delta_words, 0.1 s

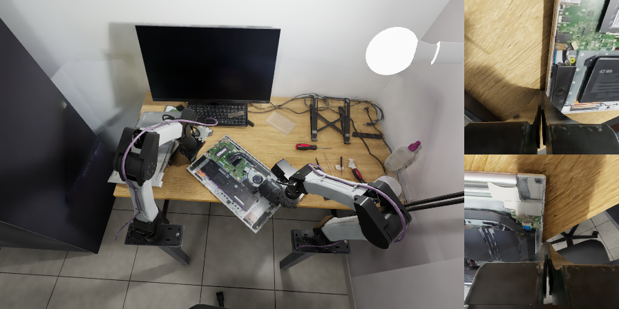R 214 932 329, 9 98 16, 76 3 -65, 0. L -166 929 531, 25 96 12, 76 -12 -64, 0. Camera 945, 1 86 51, 100 -1 0

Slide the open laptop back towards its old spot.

R left 12 up 10 away 45 tipaway 3 ccw 8 tipleft 4 L left 4 up 4 near 31 tipnear 4 ccw 9
